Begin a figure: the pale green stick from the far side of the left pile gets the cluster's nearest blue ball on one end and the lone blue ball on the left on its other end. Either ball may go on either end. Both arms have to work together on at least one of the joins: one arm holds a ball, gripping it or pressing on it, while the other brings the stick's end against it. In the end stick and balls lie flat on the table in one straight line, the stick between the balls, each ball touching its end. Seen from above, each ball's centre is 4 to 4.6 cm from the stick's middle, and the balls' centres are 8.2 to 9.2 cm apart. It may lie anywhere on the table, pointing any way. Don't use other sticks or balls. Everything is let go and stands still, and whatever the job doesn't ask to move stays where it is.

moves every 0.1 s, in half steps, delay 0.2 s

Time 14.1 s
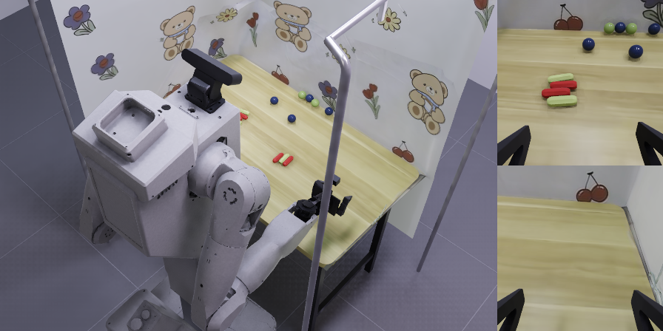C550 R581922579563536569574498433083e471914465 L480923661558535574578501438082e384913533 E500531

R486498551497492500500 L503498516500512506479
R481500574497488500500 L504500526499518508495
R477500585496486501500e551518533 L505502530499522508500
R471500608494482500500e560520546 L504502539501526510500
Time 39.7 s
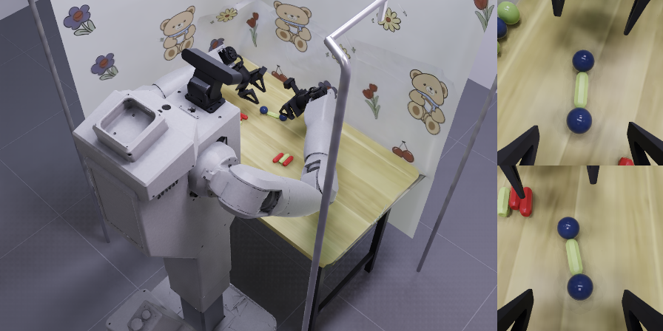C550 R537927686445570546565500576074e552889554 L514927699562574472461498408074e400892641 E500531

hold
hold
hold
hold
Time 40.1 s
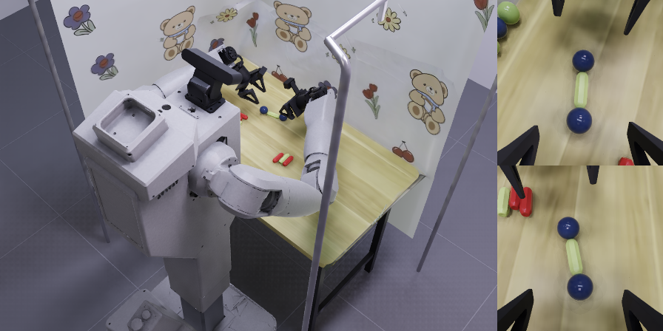C550 R537927686445570546565500576074e552889554 L514927699562574472461498408074e400892641 E500531

hold
hold
hold
hold
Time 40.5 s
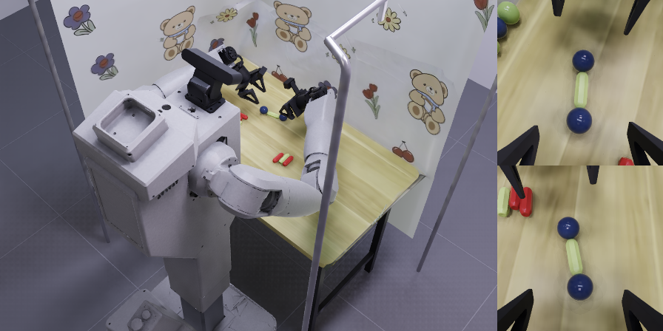C550 R537927686445570546565500576074e552889554 L514927699562573472461498408074e400892641 E500531

hold
hold
hold
hold
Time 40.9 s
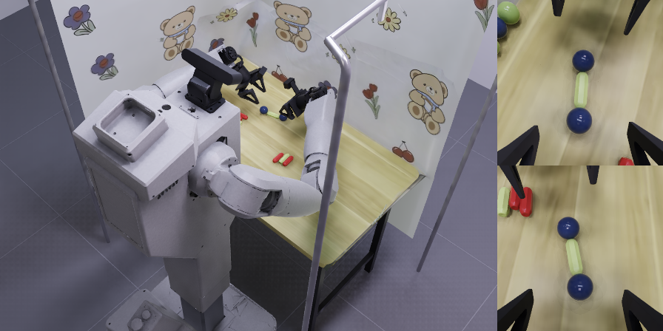C550 R537927686445570546565500576074e552889554 L514927699562573472461498408074e400892641 E500531

done
